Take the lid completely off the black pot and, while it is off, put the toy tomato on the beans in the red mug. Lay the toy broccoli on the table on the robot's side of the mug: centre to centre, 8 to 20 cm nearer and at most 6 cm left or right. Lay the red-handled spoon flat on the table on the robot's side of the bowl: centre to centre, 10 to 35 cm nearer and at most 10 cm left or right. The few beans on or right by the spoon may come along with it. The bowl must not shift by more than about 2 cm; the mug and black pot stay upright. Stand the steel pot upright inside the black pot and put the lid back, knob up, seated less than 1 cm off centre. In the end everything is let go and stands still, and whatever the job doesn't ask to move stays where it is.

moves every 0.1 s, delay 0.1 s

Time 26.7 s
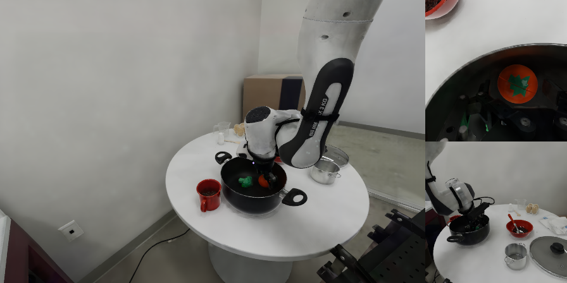C527 R547618376522594526531518407078e568462311

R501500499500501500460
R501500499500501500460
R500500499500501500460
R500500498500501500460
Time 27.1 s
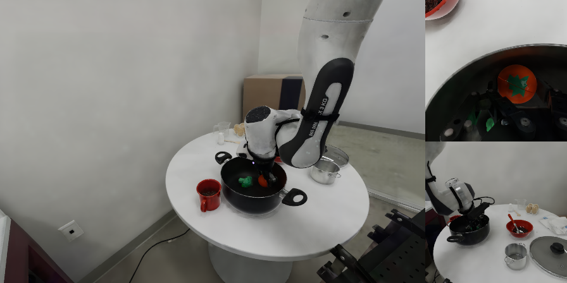C527 R547618376522594526531518407056e568462311

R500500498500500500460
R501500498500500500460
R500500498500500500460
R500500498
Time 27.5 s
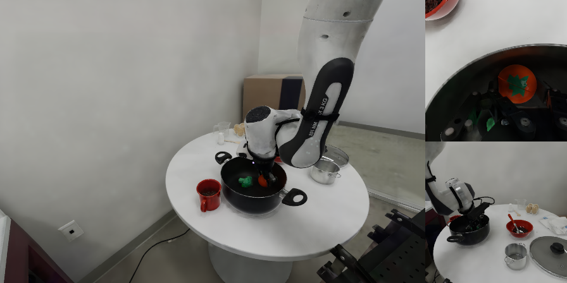C527 R547618376522594526530519407055e568461311

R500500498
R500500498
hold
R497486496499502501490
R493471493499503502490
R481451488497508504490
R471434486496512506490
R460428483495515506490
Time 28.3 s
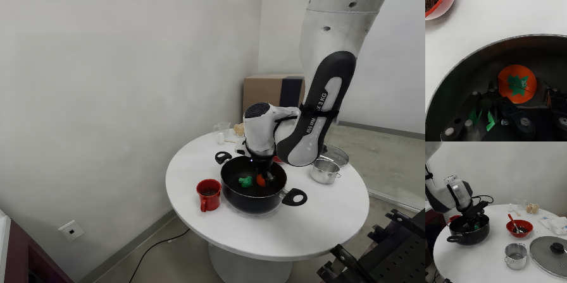C527 R543613374520595523523518404055e569458309

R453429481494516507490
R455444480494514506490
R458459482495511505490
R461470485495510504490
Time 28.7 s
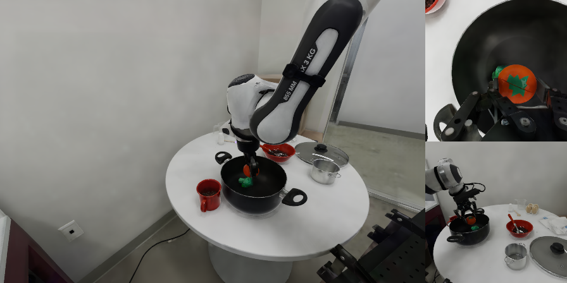C527 R528596368515598516505515401055e574449302

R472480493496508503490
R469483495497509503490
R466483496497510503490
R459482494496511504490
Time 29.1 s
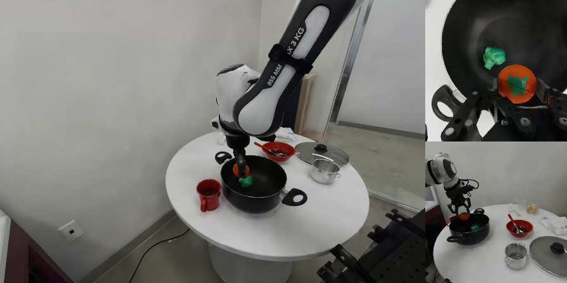C527 R518592363511599511496511401055e574447299

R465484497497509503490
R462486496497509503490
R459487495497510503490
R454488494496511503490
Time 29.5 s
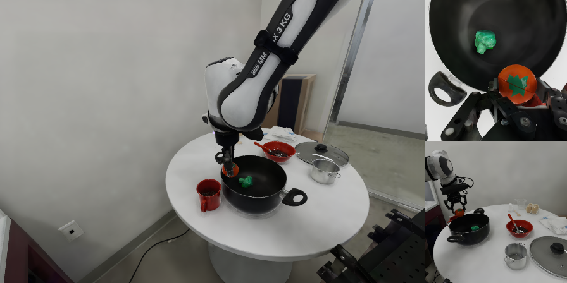C527 R508588359507599507485508401055e573447298

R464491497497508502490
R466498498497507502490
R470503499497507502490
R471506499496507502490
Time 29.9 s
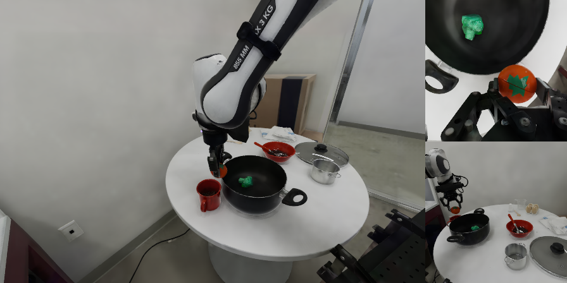C527 R498586356504600505477506403055e570449298

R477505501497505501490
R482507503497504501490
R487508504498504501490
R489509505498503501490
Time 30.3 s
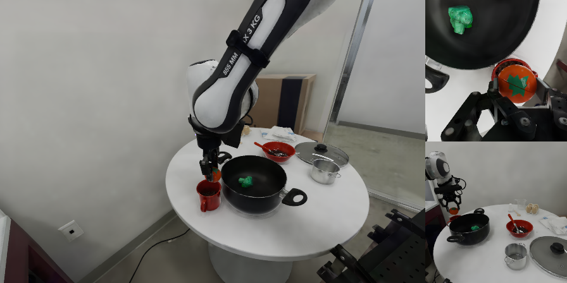C527 R493589355502600502472503404055e568451300

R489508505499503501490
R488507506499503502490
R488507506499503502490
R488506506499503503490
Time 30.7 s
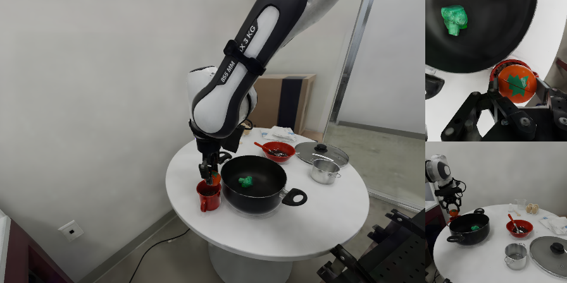C527 R493593354502600501469501405055e566453302

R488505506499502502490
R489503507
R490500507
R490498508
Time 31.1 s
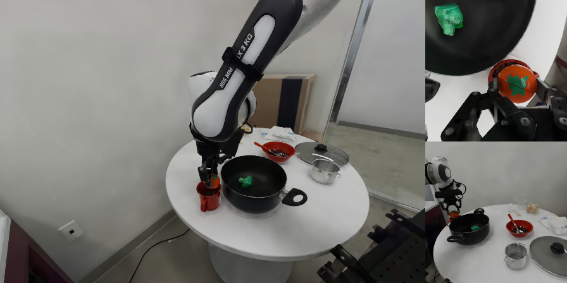C527 R492595354502600500467500406055e566455303

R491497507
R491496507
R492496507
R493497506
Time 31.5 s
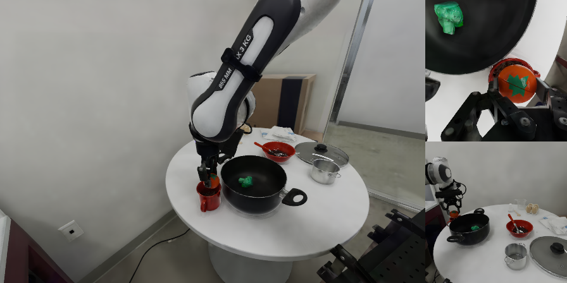C527 R491595355501600500467500406055e565455303

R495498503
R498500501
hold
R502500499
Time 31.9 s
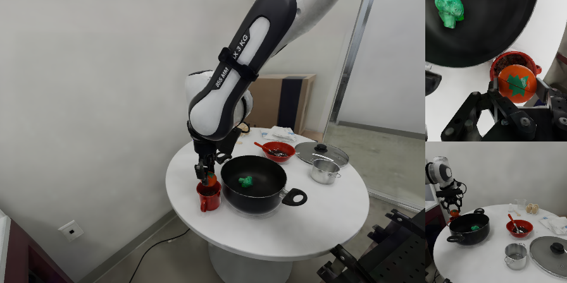C527 R489594356500600500466500406055e565456303

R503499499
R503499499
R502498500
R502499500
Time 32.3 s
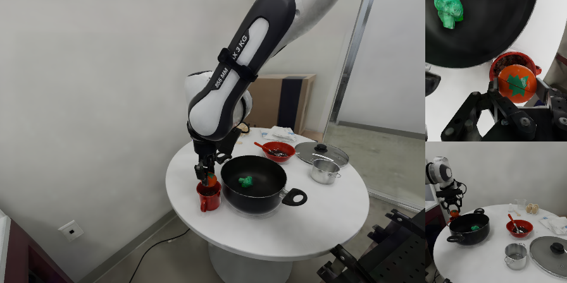C527 R489595356500600500466500406055e565456304

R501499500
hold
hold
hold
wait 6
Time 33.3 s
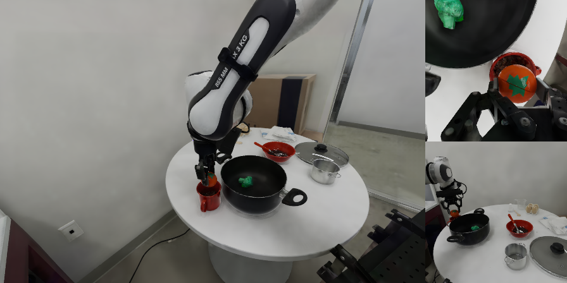C527 R489595356500600500467500406055e565456304

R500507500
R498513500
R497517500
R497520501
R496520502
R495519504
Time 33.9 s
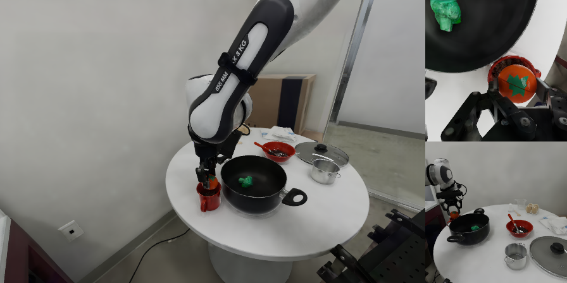C527 R490597355501600498467499406055e564457305

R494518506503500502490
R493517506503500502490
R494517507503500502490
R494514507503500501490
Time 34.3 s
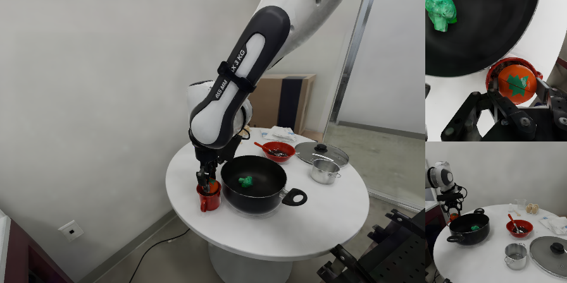C527 R490601354501600497466498406055e564459306

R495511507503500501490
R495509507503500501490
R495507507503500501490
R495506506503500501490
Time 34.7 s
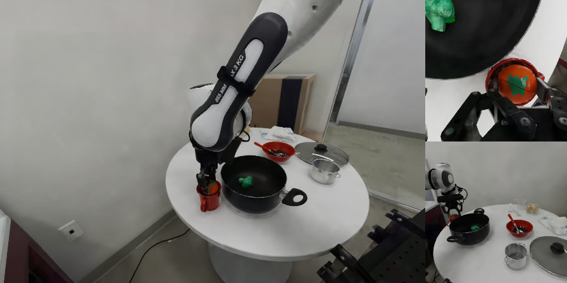C527 R490602354501600497466497406055e563461306

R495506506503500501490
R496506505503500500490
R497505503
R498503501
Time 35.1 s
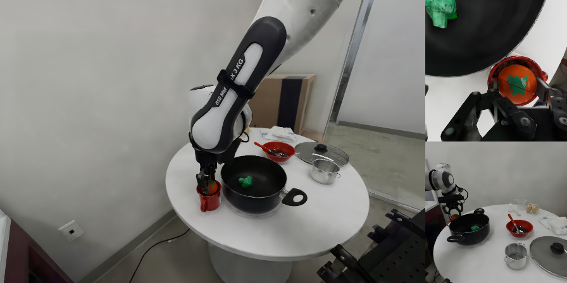C527 R489604356500600499467499406055e562461307

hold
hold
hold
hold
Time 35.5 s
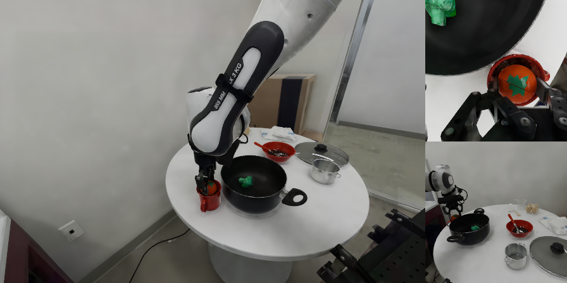C527 R488604356500600500466500406055e561462307

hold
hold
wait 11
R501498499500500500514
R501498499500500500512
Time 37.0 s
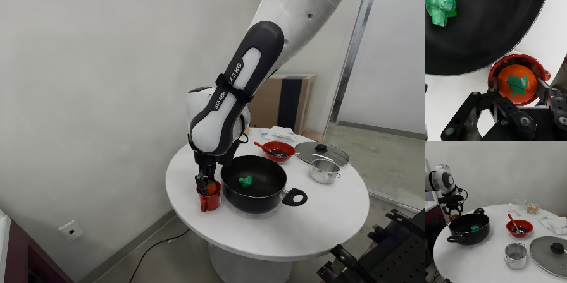C527 R488604356500600500466500406055e561462307

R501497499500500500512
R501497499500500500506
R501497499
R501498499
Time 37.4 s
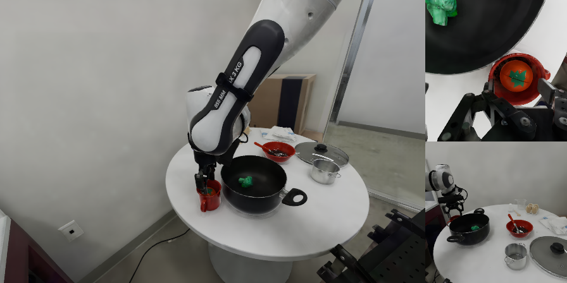C527 R488604356500600500466500406067e562462306

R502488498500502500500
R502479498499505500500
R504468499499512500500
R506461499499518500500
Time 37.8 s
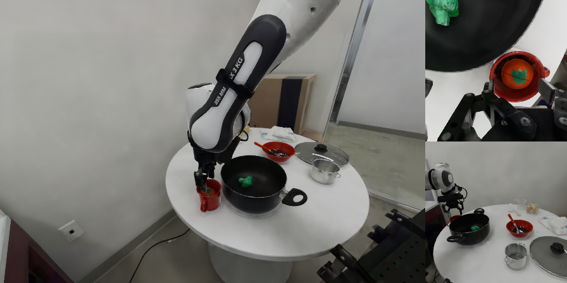C527 R488601357500600501464501407067e562460305

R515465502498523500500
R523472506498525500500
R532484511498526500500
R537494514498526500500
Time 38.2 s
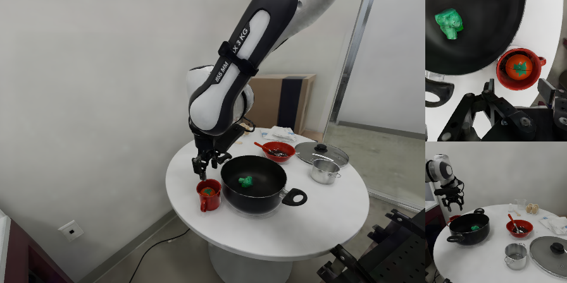C527 R491591360500600502445502416067e566454302

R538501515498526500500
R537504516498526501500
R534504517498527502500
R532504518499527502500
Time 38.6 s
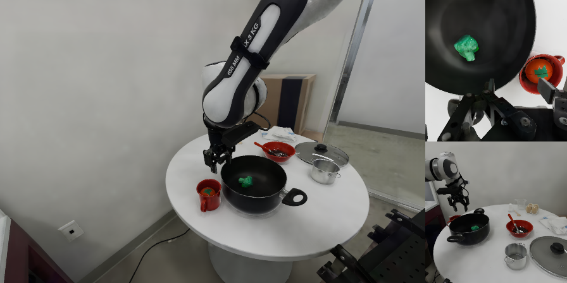C527 R503590365502600501426502433067e569452302

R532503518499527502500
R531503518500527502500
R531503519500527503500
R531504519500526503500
